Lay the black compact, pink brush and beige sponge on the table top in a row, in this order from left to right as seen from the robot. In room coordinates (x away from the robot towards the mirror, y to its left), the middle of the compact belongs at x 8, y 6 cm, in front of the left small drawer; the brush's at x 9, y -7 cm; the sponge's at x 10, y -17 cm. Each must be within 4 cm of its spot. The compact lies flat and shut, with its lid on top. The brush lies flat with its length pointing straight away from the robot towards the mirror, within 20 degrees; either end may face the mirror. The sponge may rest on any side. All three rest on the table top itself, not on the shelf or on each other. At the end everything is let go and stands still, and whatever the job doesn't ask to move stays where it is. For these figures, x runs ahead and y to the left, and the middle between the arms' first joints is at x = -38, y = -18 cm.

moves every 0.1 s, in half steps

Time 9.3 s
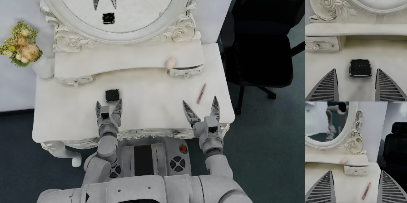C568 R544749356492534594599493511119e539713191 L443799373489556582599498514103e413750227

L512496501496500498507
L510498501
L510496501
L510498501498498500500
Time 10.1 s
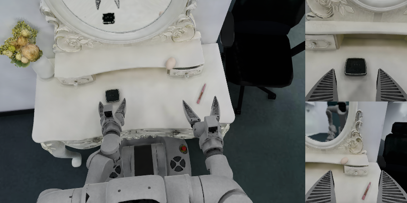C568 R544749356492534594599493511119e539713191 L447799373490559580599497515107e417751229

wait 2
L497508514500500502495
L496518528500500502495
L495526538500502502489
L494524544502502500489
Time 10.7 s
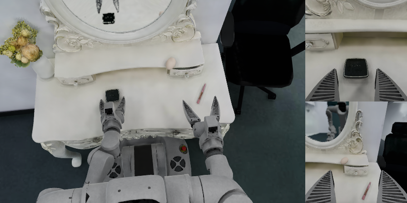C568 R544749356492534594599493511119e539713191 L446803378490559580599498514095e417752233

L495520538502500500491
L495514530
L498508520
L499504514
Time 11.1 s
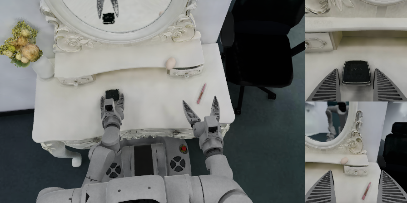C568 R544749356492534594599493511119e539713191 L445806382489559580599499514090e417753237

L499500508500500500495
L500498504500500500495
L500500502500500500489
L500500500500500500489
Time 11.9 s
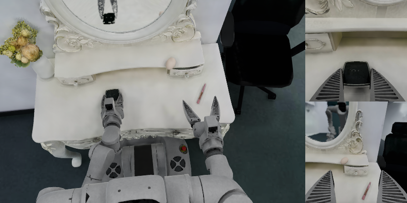C568 R544749356492534594599493511119e539713191 L445806383489559580599499514071e417753238

L500502500500500500495
L500500500500500500495
L498488498500500500495
L496478496500500500505
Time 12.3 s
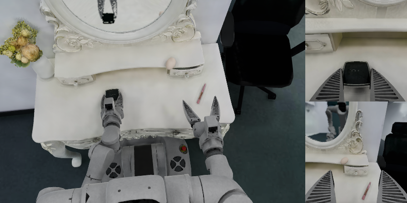C568 R544749356492534594599493511119e539713191 L445804383489559580599499514071e417753238

L496466496
L495462493
L497476494
L498492496
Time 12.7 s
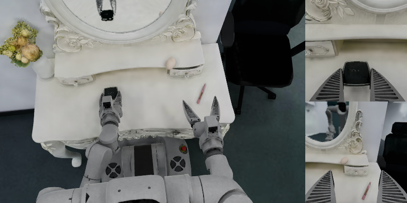C568 R544749356492534594599493511119e539713191 L444799383489559580599499514071e416753237

L500502496
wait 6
L477496486
L452494472500502500500
L439498462500504500500
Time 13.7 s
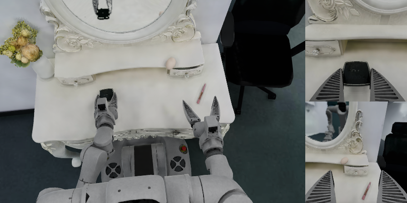C568 R544749356492534594599493511119e539713191 L437798380489559580599498514071e413751233

L439500458
L439498460500504500500
L464500475
L466508475500504500500
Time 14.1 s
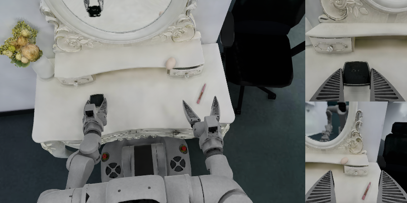C568 R544749356492534594599493511119e539713191 L427798373491559580599498512071e406746224

L460510474
L458512472500504500500
L470512477
L475510484
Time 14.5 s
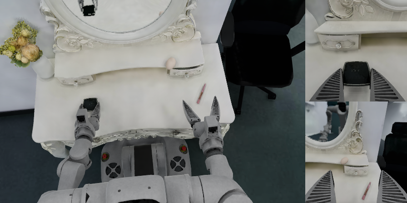C568 R544749356492534594599493511119e539713191 L419799369492559581599498511071e402741218

L487516489
L494518495
L496518498
L496514500
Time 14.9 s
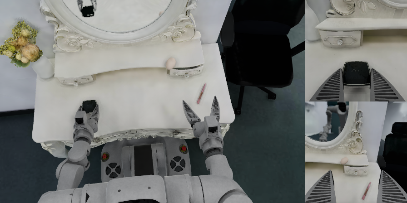C568 R544749356492534594599493511119e539713191 L418803368493559580599498511071e401740217

L496512500
L498510500
L498510500
L496510500
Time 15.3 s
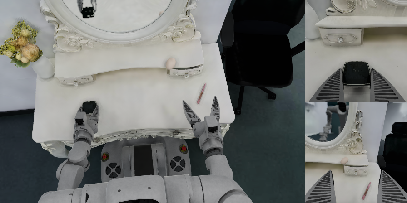C568 R544749356492534594599493511119e539713191 L417805367493559580599498511071e401740216

L498508500
hold
hold
hold
hold
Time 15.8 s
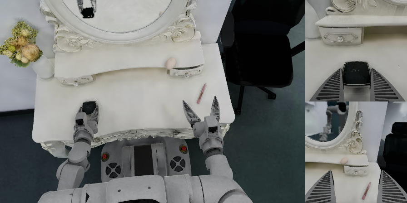C568 R544749356492534594599493511119e539713191 L417806367493559581599498511071e401740216

L500500500500502502519
L500500500500502500519
L500500500500500500514
hold
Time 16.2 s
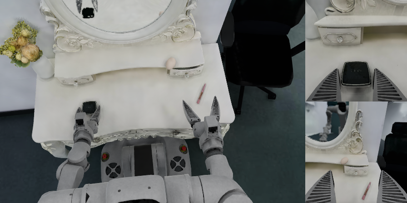C568 R544749356492534594599493511119e539713191 L417806367493559581600498510088e400740216

hold
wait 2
L499480494
L499460486
L496440474
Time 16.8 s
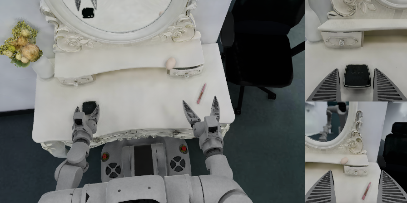C568 R544749356492534594599493511119e539713191 L416800366492558581599499510089e400738214

L493432463
L488430455
L484434450
L479438448
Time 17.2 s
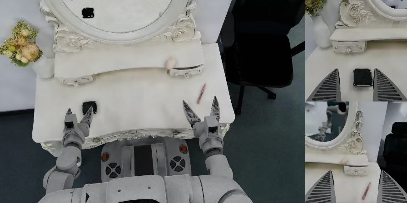C568 R544749356492534594599493511119e539713191 L412785358492558581599499511089e399732206

L479442448
L493470465
L507496485
L509504495
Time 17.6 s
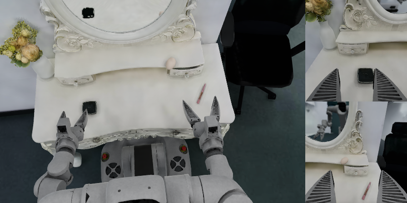C568 R544749356492534594599493511119e539713191 L409779353492558581599499511089e400727200

L508502499
L508500499
L506500499
L504500500
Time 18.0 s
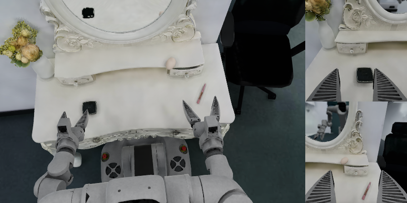C568 R544749356492534594599493511119e539713191 L410779353493559581599498510089e400727200

hold
hold
R502504504500502500500e502504502
R507514515502506504500e505518510
R513532529503512506500e508536521
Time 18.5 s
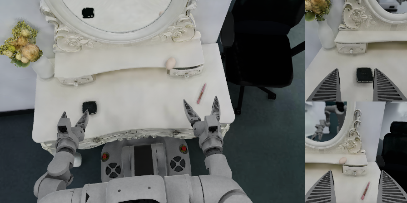C568 R546752358495533594600494507119e540716193 L410779353493559581599498510089e400727200

R514546543505518510500e513554531
R515556556507522511500e516566544
R515568562507526511500e519576556
R510576565503526508500e522580566
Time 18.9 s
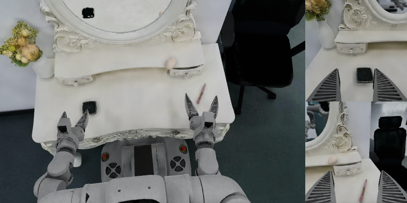C568 R550765367509531595599501490119e543728201 L410779353493559581599498510089e400727200

R508582565501526506500e525580575
R511584561500526504500e525576581
R515580554498524500500e525568583
R518570548496522496500e523558582
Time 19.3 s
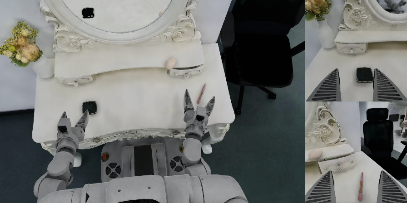C568 R553784377526534590596502472119e547741216 L410779353493559581599498510089e400727200

R521560540497522492500e519548578
R523546532499518492500e516538568
R522530526499514494500e513526553
R515516517500508496500e509516533
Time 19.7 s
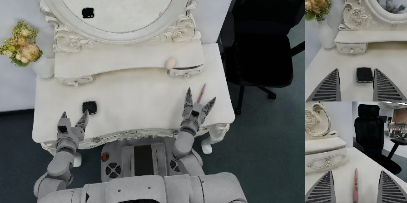C568 R557793382538534586592496461119e550748227 L410779353493559581599498510089e400727200

R503502510e505508516
hold
hold
hold
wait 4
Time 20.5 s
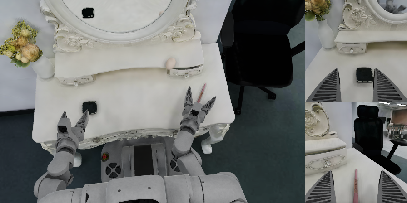C568 R558793383539534586592496460119e551749229 L410779353493559581599498510089e400727200

R501514506500500500460
R505528512500500500460
R505538516500500500460e467508513
R504540520500500500460e460508517
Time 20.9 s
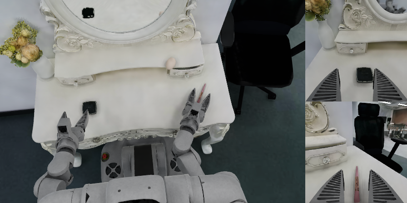C568 R558799385538534586592496461054e548750231 L410779353493559581599498510089e400727200

R507532515500502500464
R509522513500502500489
R509510511
R507506509
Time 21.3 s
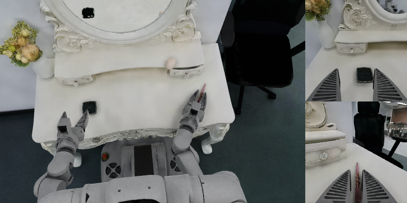C568 R558803387539534586592497460029e545751233 L410779353493559581599498510089e400727200

R506502505500500498471e484500501
R506502503500500498471e484498497
R502504498500500500489
R504504496498500500492
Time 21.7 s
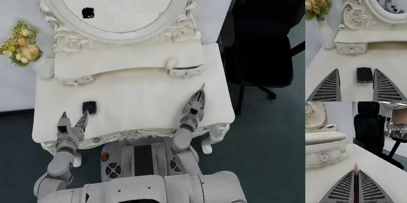C568 R558803388539534586592497460009e543751233 L410779353493559581599498510089e400727200

R504504496498500500492
R506504497498500498492
R499482492
R493462485
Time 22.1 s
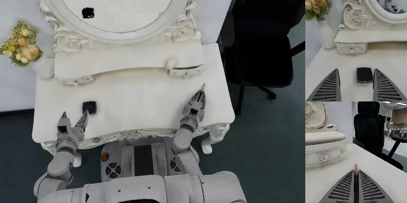C568 R558801387539534586591497460009e543750232 L410779353493559581599498510089e400727200

R487436483
R482426478
R487452487e486488477
R495484493e483494488
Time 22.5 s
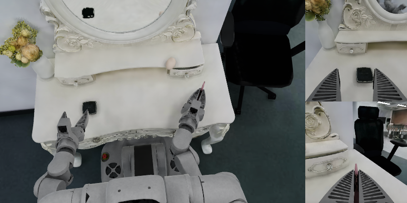C568 R556791384539534586592496460009e543748228 L410779353493559581599498510089e400727200

hold
hold
hold
hold
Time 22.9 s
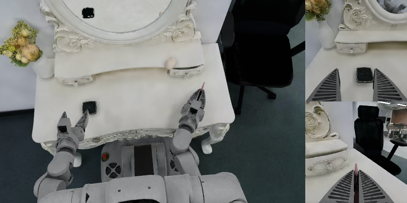C568 R556791384539534586592496460009e542748227 L410779353493559581599498510089e400727200

hold
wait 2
R472502498500494500492
R442502495500488500492
R420504493500484502492
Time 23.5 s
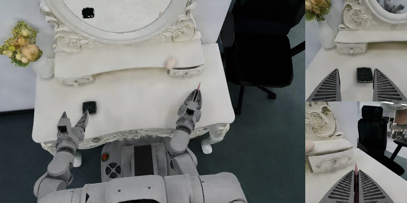C568 R549791383535534587593496465009e542748226 L410779353493559581599498510089e400727200

R422502495502482502492
R422500495502482500492
R448500495500488500492e491494491
R446500495500490500492e489496493
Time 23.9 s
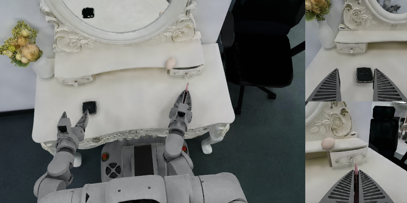C568 R536791382525534591597496474009e542747224 L410779353493559581599498510089e400727200

R434504492500488502492
R420506493500484502492
R446500497502488500492
R446498499502488500492
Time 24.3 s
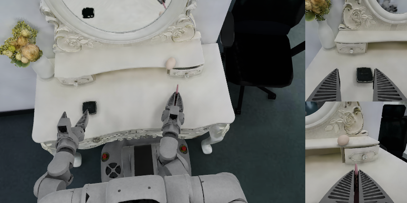C568 R525792381518534592598496483009e542746224 L410779353493559581599498510089e400727200

R430496498502486500492
R420498497502482500492
R446500497500488500492
R446500497500488500492
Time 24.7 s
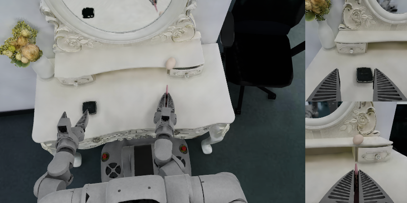C568 R513792380509534594600496492009e542746224 L410779353493559581599498510089e400727200

R430500496500486500492
R420502495500484500492
R444502497500488500492
R444500497500488500492
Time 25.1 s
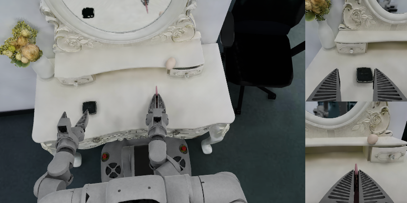C568 R500793379501534594600496501009e542747225 L410779353493559581599498510089e400727200

R430500494500484500492
R420502495500482500492
R446502497502488500492
R446500497502488500492
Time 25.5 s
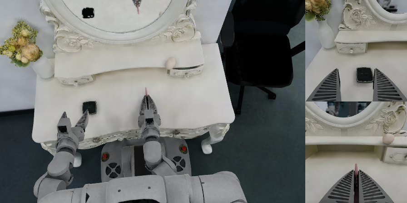C568 R488793378492534594599496510009e542748227 L410779353493559581599498510089e400727200

R430498496502486500492
R420498495500484500492
R446500497500488500492
R444498497500488502492
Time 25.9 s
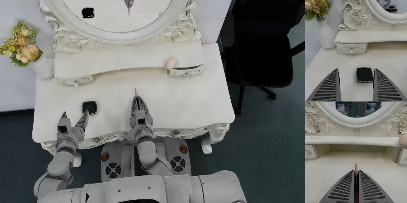C568 R476793377483534592598496519009e541749229 L410779353493559581599498510089e400727200

R430500494500486500492
R420502495502484500492
R444500499502488500492
R448504499502492502492
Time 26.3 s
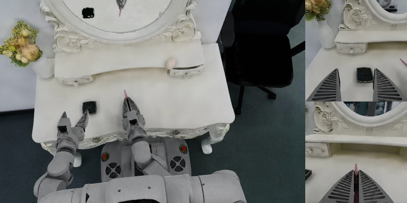C568 R464795376475534591596496527009e539750232 L410780353493559581599498510089e400727200

R442510497502494502492
R442510497500494502492
R454504500
R464504501502496500492
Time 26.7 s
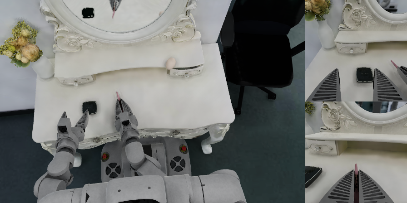C568 R455798375472535590595496531009e535751235 L410780353493559581599498510089e400727200

R476510500
R486510501
R488508501
R490506501
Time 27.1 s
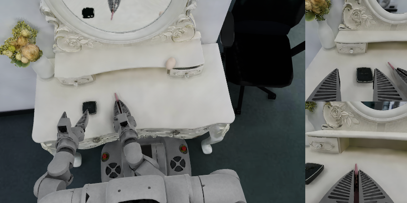C568 R453801375472535589595496531009e534751237 L410780353493559581599498510089e400727200

R490504499
R490504499
R490504501
R492506501
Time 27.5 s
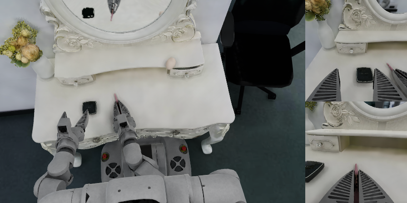C568 R452803375472534590595496531009e533751237 L410780353493559581599498510089e400727200

R492502499
R494502497
R494500497
R494500497
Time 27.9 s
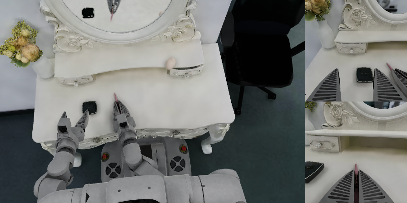C568 R452803375472534590595496531009e533751238 L410780353493559581599498510089e400727200

R494500497
hold
hold
R500500500500500500522
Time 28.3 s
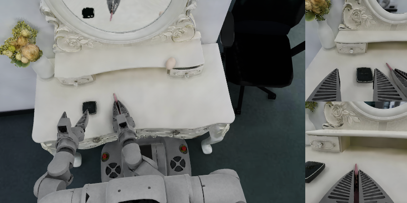C568 R451803375471534590595496532010e533751238 L410780353493559581599498510089e400727200

R500500500500500500522
R500500500500500500519
hold
hold
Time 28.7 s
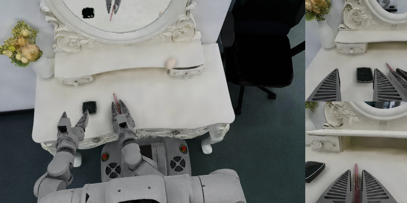C568 R451803375471534590595496532029e533751237 L410780353493559581599498510089e400727200

hold
hold
R502476496500500500515
R507452493500500500515
R519426488500500500540
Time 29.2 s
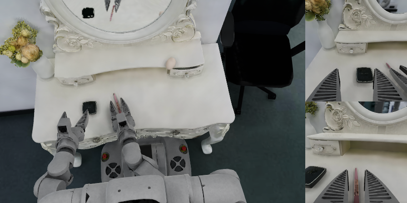C568 R452796374471534590595497532050e535751236 L410780353493559581599498510089e400727200

R531412487500500500540
R541408490500500500529
R551412492500500498511
R538448497
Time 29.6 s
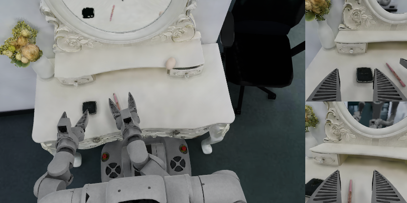C568 R459779373471533590595497532085e539749230 L410780353493559581599498510089e400727200

R516484497
R506504501
R506502503
R506502503
R506502501
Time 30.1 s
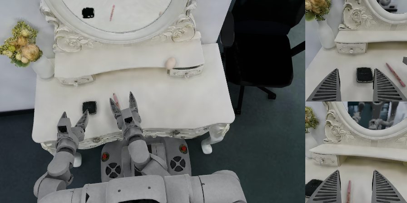C568 R460778372471533590595497532085e540749230 L410780353493559581599498510089e400727200

R506502501
R504502500
hold
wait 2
R530500525498508500500e495504512
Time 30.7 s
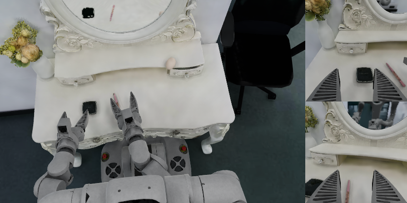C568 R461778373472534590595496531085e540750231 L410780353493559581599498510089e400727200

R601496579494524497500e488516541
R679480632490540497500e483526577
R720454648488546499500e481530603
R714432627490544501500e482524611
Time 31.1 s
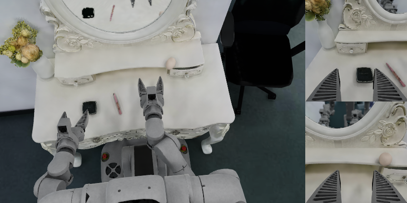C568 R499775397498542591600495504085e537754244 L410780353493559581599498510089e400727200

R673426592494534501500e485516597
R604442553498520502500e490508565
R536468523500506502500e495502530
R501488506
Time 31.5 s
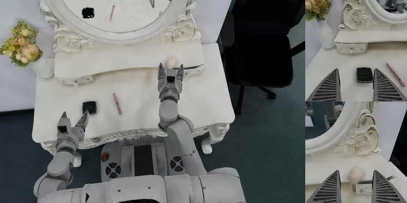C568 R519767406510544589600495491085e536755256 L410780353493559581599498510089e400727200

R494496501
R494498501
R494500501
R494500501
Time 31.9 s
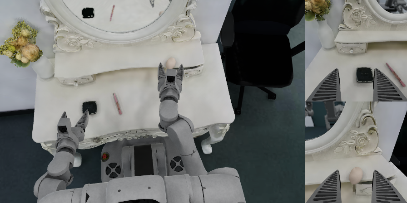C568 R518767406509544589600496492085e536755256 L410780353493559581599498510089e400727200

hold
hold
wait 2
R499514514502506500495
R500532528502514500495
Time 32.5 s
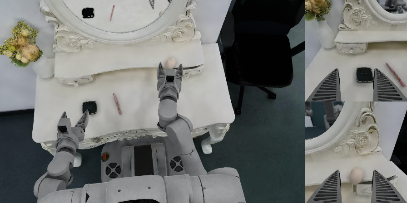C568 R518769408511544589599496489082e534755257 L410780353493559581599498510089e400727200

R503542538500516500489
R504544543500514500489
R505534537502508500489e467494515
R502526526502502500492e475494508
